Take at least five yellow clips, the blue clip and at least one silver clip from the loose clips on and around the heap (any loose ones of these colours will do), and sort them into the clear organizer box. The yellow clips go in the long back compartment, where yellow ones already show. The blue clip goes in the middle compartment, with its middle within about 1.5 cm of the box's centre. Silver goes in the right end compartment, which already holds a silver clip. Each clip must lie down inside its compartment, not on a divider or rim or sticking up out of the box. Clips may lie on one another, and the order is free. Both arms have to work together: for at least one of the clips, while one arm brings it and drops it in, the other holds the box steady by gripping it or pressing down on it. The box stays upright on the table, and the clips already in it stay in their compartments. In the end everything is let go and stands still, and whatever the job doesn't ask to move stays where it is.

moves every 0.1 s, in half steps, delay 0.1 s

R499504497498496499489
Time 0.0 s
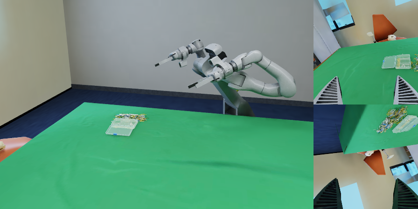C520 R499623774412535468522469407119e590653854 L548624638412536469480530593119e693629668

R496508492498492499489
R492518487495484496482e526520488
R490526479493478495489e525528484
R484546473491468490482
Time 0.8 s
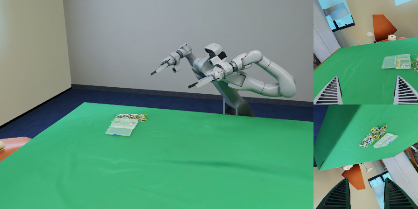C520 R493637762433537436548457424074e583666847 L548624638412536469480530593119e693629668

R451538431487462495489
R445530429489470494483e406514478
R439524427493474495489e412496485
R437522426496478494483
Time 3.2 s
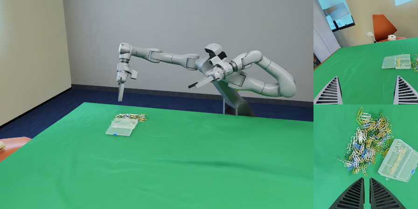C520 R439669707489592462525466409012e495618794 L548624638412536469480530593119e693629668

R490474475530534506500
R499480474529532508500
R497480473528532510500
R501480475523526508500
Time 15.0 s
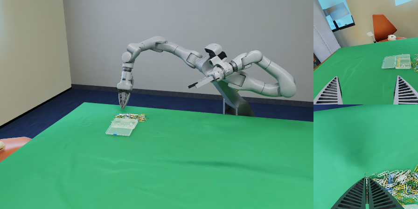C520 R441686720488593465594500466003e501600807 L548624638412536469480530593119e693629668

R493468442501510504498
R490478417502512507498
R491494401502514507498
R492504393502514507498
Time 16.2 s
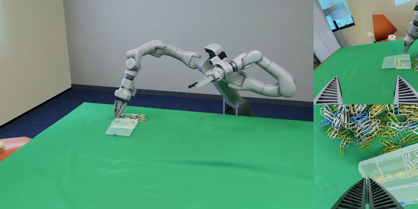C520 R435685674467590471581511443003e497601767 L548624638412536469480530593119e693629668

R504514499
R504508501501502498514
R502508501501502498510
R501506503500500500508
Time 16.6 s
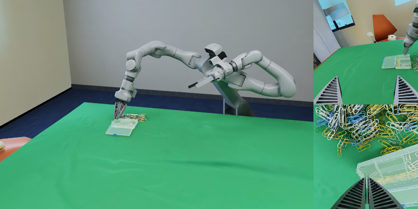C520 R435686673467590471581511442008e497602767 L548624638412536469480530593119e693629668

R501504503
hold
hold
hold
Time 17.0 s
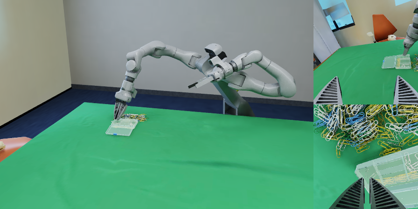C520 R436687674468590471581511443012e497602767 L548624638412536469480530593119e693629668

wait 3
R502490501500506500500
R503482503500510500500
R521470518499522497500
R537462533497534497500
R554468556496546499500
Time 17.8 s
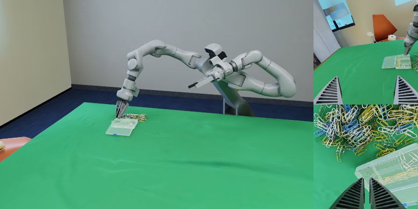C520 R439684676466591475574509433012e497600769 L548624638412536469480530593119e693629668

R566474571494552498500
R576480579495554496500e505472579
R576484577495556496500e510474565
R580492572493556495500
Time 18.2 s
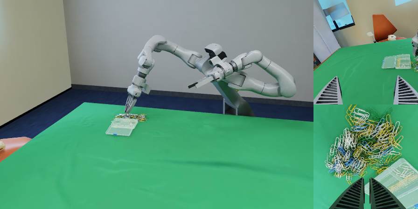C520 R453682691461591487545506411012e498594783 L548624638412536469480530593119e693629668

R579496576494556498500
R578504577494556498500
R579512576495556496500
R563528561497548497500e516466497
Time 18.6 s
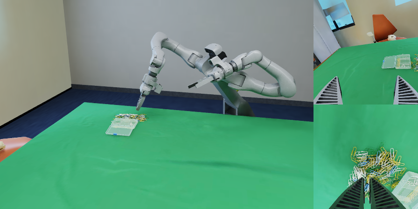C520 R469683706461592499507502400012e500589790 L548624638412536469480530593119e693629668

R546540544497540497500e512468483
R522530521497526501500
R508522507497518501500
R504514501500508500500
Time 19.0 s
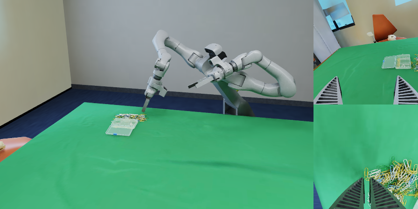C520 R476689714463593506482499402012e502586788 L548624638412536469480530593119e693629668

R504510499e506488489
R504504499e506484494
R501496498
hold
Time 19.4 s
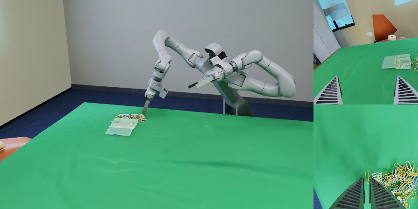C520 R477691714463593508479500402012e502585786 L548624638412536469480530593119e693629668

hold
hold
hold
hold
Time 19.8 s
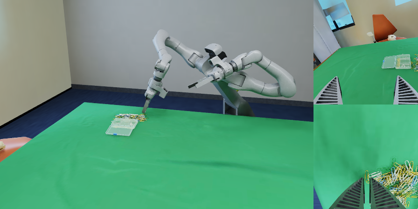C520 R477691714463593508479500402012e502584786 L548624638412536469480530593119e693629668

hold
R502504501500496500500
R504506501500494500500
R504508501e512476496
R501508498e516470491
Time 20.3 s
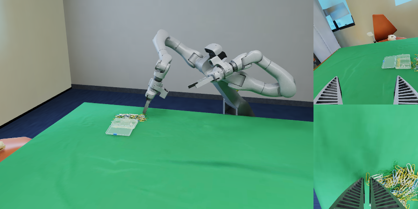C520 R478692714464593507481500402012e503584786 L548624638412536469480530593119e693629668

R499502496
R499502497
hold
R497502501e513478492
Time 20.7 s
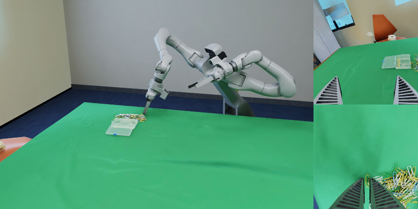C520 R478693714463593506482500402012e504580785 L548624638412536469480530593119e693629668

R497504501e516474491
R495498496
R497500497
hold
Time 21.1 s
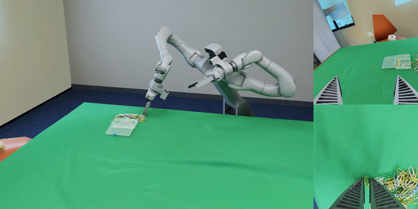C520 R478694714463593507482500402012e506577783 L548624638412536469480530593119e693629668

R498502499e508488496
R498504499e508486495
hold
hold
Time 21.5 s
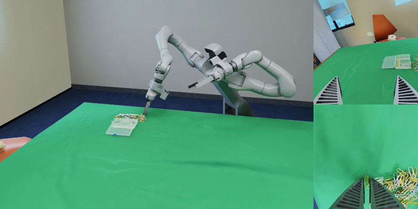C520 R478694714463593507482500402012e507576782 L548624638412536469480530593119e693629668

hold
hold
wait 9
R498502499498500499488
R498502499498500499488
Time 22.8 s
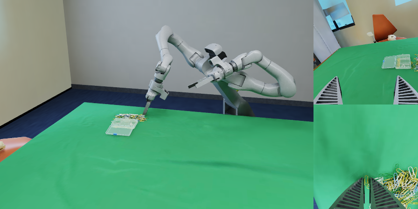C520 R478694714463593507482500402007e507576782 L548624638412536469480530593119e693629668

R500500500
hold
hold
R502496501
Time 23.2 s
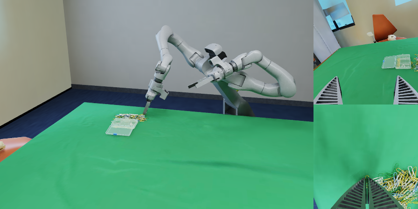C520 R478694714463593506482499402003e507576783 L548624638412536469480530593119e693629668

R502492501
R500484500
R500476500
R499468497
R499464496e518474502
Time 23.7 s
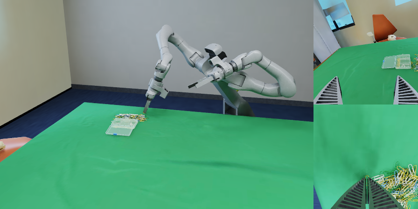C520 R478691715464593507482500402003e508574784 L548624638412536469480530593119e693629668

R500470494e520474499
R495476496
R494488498
R498496499
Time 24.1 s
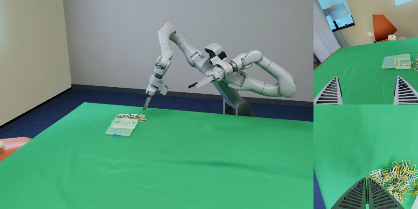C520 R479686714463593506482499402003e511571785 L548624638412536469480530593119e693629668

hold
hold
R497490497
R496480494
R489474466497496503498
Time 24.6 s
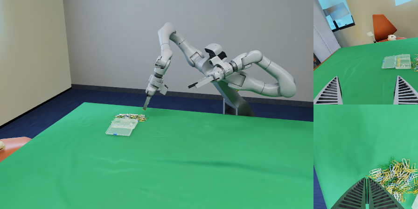C520 R478685714464593506482500402003e511570784 L548624638412536469480530593119e693629668

R482472438494492504498
R472480413492492504498
R466490400492492504498
R466498394492490504498
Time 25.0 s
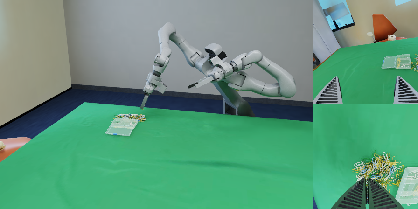C520 R473680702461592501485495401003e511571779 L548624638412536469480530593119e693629668

R469502393492488504498
R469506391492490504498
R470508389492490504498
R470512389492490504498
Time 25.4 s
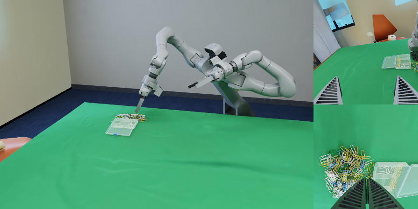C520 R466679682459591494491489401003e508577768 L548624638412536469480530593119e693629668

R471514392490490503498
R477524406492490504498
R482530421492492504498
R494532451496494501498
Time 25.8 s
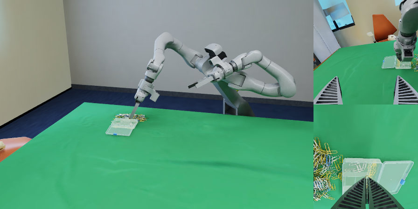C520 R459682663456589486498484401003e507585757 L548624638412536469480530593119e693629668

R500530477
R502520490
R499510496
R498504499499498502514
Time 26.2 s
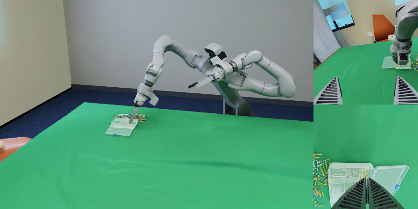C520 R459686658457589484499482402003e506589753 L548624638412536469480530593119e693629668

R498504499499498502511
R497502501499500502509
R496498501
hold
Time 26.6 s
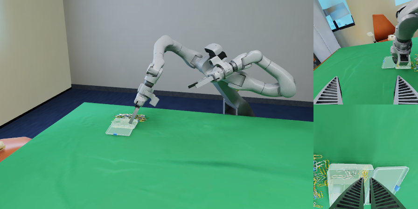C520 R459686658457589484500482402012e506589753 L548624638412536469480530593119e693629668

hold
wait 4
R499490502501502498500
R501478504
R507470534506506496500
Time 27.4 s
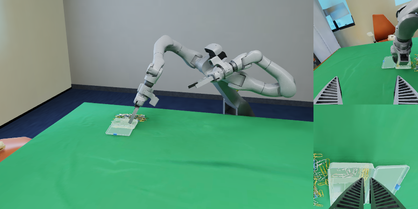C520 R458686659456588484499482402012e506589754 L548624638412536469480530593119e693629668

R514466560508508495500
R518476590511512493500
R520484609511514493500
R515498623511516493500
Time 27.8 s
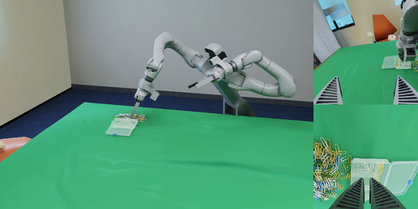C520 R461681672458591493493489401012e507583760 L548624638412536469480530593119e693629668

R514504624511516493500
R512522600511514493500
R512534577508512495500
R510538544506508496500
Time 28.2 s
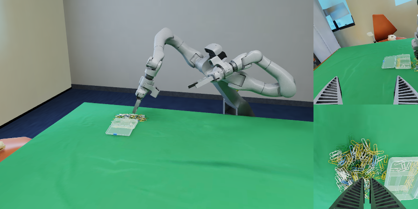C520 R463684694462592504483497402012e507578770 L548624638412536469480530593119e693629668

R506532517504506495500
R506520502e503500486
R506512502e506494489
R505502498
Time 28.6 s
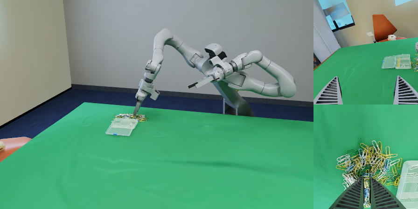C520 R463689698464593507479500402012e506579770 L548624638412536469480530593119e693629668

R503500497
R504500499
R504500499
hold
hold
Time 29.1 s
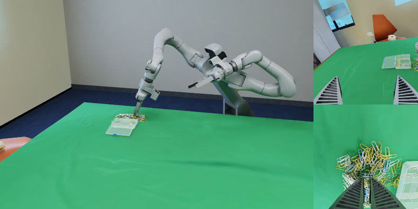C520 R464689698464593507479500402012e507578770 L548624638412536469480530593119e693629668

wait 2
R503504499500502500500
R504508499500506500500
R503510499
R503514497e507494486
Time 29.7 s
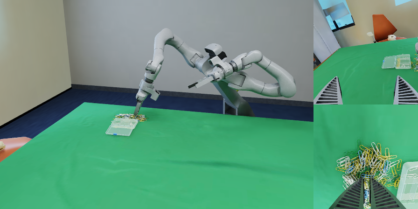C520 R464689698464593508477500403012e507578769 L548624638412536469480530593119e693629668

R503514497e509490488
R499506497
hold
R500502500
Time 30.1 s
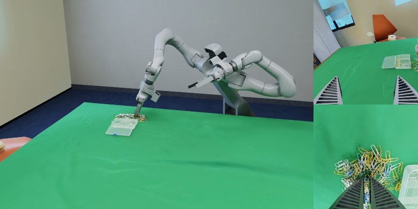C520 R465692698464593508476500403012e508578767 L548624638412536469480530593119e693629668

hold
R500504500
R500504500e509490493
R500504500e509488493
R500502500
R500504500
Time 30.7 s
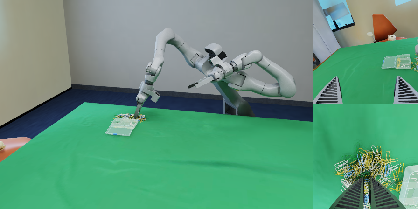C520 R465692698464593508476500403012e509576766 L548624638412536469480530593119e693629668

R500504500
hold
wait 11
R500504500500498500487
R500504500500498500487
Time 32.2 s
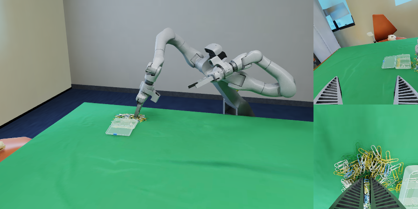C520 R465692698464593508476500403008e509576766 L548624638412536469480530593119e693629668

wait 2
R502504501
R502504501
R506502500
R511500500
R516500497
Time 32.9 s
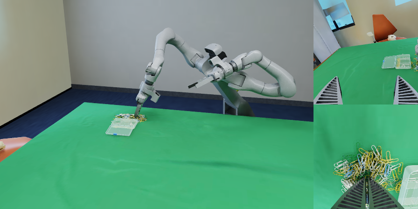C520 R465692698464593508477500403003e509576766 L548624638412536469480530593119e693629668

R521500495
R524498492
R522498493
R513490494
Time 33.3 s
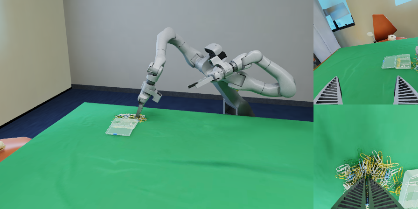C520 R468692698464593508477500403003e510575765 L548624638412536469480530593119e693629668

R508482495
R506476496
R504474495
R504478495e513484498
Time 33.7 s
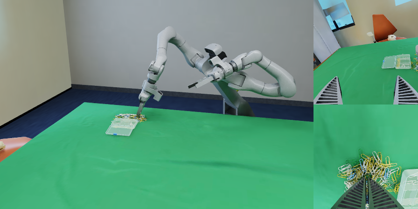C520 R469689698464593509477500403003e511574765 L548624638412536469480530593119e693629668

R502482494e514484497
R497490497
R499496497
hold
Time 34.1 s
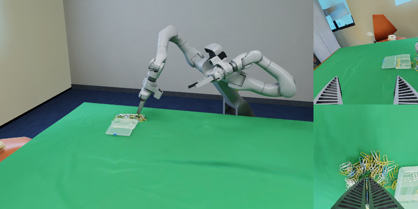C520 R469687697464593508477500403003e513571766 L548624638412536469480530593119e693629668

hold
R499490497
R498478495497498501498
R487470465494494504498
R476468438492488505498
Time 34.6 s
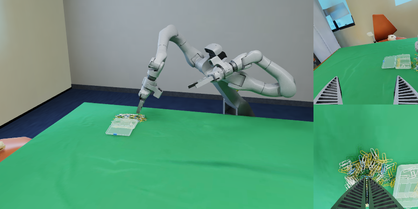C520 R468684696464593507478499403003e513571765 L548624638412536469480530593119e693629668

R464478406489484507498
R459494391487482506498
R460506383487482506498
R461512384487482506498
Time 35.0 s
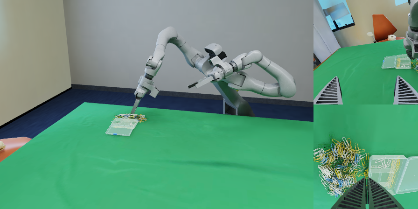C520 R460679678459591496488490401003e512575761 L548624638412536469480530593119e693629668

R469524399490484505498e474570461
R475534416492486504498e474572467
R489542455496492501498
R501540479496494499498
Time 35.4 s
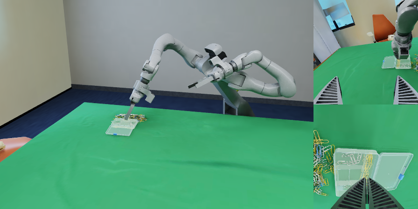C520 R453683661456589486498483401003e508586754 L548624638412536469480530593119e693629668

R503522492
R500510500
R497504501500500500514
R497504501500500500510
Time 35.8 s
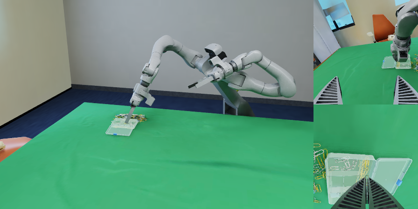C520 R453686658457589484500482402003e507588753 L548624638412536469480530593119e693629668

R497504501500500500508
hold
hold
hold
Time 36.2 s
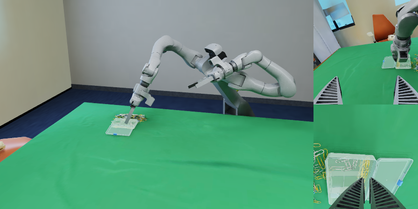C520 R453687659457589484500482402012e507589753 L548624638412536469480530593119e693629668

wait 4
R499488504500504500500
R497478508503510499500
R487468536503522497500
R479464556504530495500
R462472588506540494500
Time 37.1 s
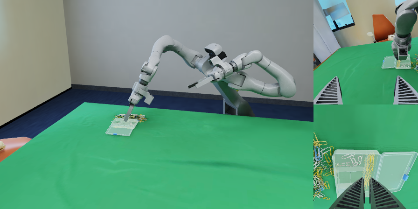C520 R451684664457590490490485402012e507588753 L548624638412536469480530593119e693629668

R452482608507548492500
R448496619507550492500
R451506618507550492500
R463530597507544492500
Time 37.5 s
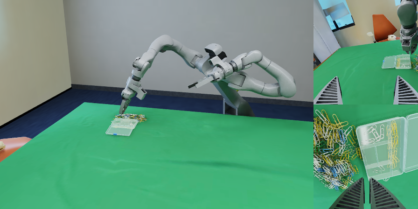C520 R442681685461592508459491409012e506589755 L548624638412536469480530593119e693629668

R473548573505538491500
R491548537505526493500
R502540513503516497500e504522472
R506524500501508498500e508506479
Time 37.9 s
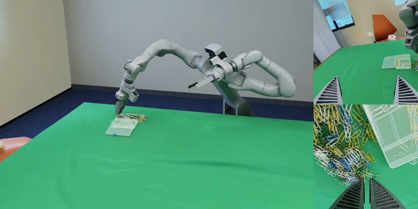C520 R437688698468593520439496421012e503595754 L548624638412536469480530593119e693629668

R502504494
R501498496
hold
hold
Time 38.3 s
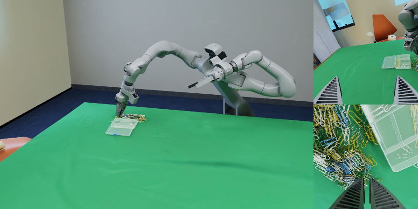C520 R437690698469593521437496423012e504596752 L548624638412536469480530593119e693629668

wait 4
R500502500
R501504498
R503508499
R503512499
